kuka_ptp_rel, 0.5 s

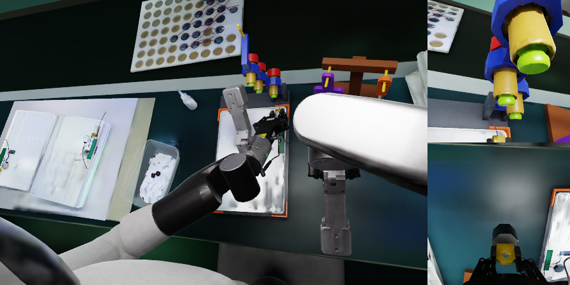R joints 117 58 -129 -126 -9 -26 66, 286 -201 132, 0 0 -100, -3 100 0, 26. L joints -21 5 60 -89 -61 10 59, 462 -65 37, 79 -15 -59, 2 -96 28, 20. Camera 145 -199 773, 29 36 -89, 11 -93 -34

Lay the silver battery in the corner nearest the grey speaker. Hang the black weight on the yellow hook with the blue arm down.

R: GRIP(0.0)
L: PTP_REL {A1 -0.01, A2 -0.06, A3 -0.05, A4 0.82, A5 -0.15, A6 -0.36, A7 -0.76}
L: GRIP(34.5)
